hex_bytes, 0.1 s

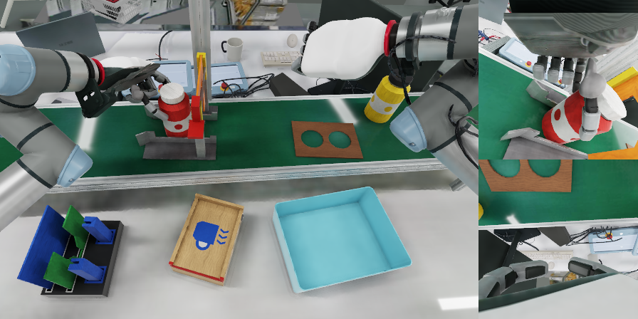R 207 423 544, 9 87 48, -100 8 4, 21, tips -26 101 205, -24 140 209, -33 93 138, -54 91 136, -77 93 132. L -168 539 539, 70 69 -20, 6 22 97, 90, tips 5 73 206, 5 184 204, 21 107 130, 41 110 127, 63 116 119. Camera 825, 4 83 56, 100 -5 0

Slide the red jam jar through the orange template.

800800800800800800C138008008008008008008008008008008008008008008007EA7FC7CD80080080011D800800800800800800800800800800800800800800800
